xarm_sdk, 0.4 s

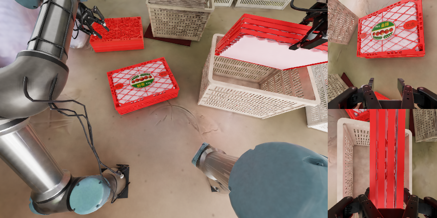R 478 -470 454, 30 -7 -95, 91 -28 31, 69. L 756 310 298, 1 -51 -86, -26 83 -50, 55. Camera 103 24 749, 39 -3 -92, -5 -100 2
right.set_servo_cartesian([478.3, -469.8, 454.0, 162.0, -1.1, 73.1])
right.set_gripper_position(674)
left.set_servo_cartesian([755.8, 309.8, 297.6, -149.7, -7.0, -166.8])
left.set_gripper_position(532)

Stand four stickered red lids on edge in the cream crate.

right.set_servo_cartesian([444.7, -461.5, 281.3, 184.3, -1.0, 73.1])
right.set_gripper_position(290)
left.set_servo_cartesian([755.9, 309.9, 297.7, -149.7, -7.0, -166.9])
left.set_gripper_position(530)
